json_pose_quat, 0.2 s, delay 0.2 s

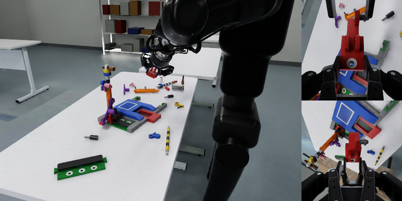R 354 8 255, 20 62 -76, -87 -25 -43, 42. L 356 72 207, 49 -56 -67, -87 -26 -42, 41. Camera 28 912 470, 34 -85 -40, -93 -37 0
{"right": {"position": [0.354, 0.008, 0.255], "rotation": [0.335, -0.784, 0.513, 0.095], "gripper": 0.042}, "left": {"position": [0.356, 0.072, 0.207], "rotation": [0.052, 0.683, -0.608, 0.403], "gripper": 0.041}}

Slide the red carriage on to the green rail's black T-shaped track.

{"right": {"position": [0.353, 0.008, 0.255], "rotation": [0.335, -0.785, 0.513, 0.095]}, "left": {"position": [0.358, 0.070, 0.208], "rotation": [0.051, 0.681, -0.609, 0.404], "gripper": 0.000}}
